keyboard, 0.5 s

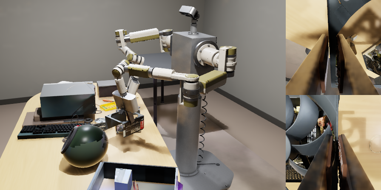R -106 734 1857, -32 94 -5, -16 0 99, 5. L -63 689 1495, 21 95 21, -72 1 70, 8. Camera 888, 0 34 94, 100 0 0

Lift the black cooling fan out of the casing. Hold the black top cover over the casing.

R> a37 r28 w109 i5 e3 j1 x5 L> a6 f3 w109 q20 x8
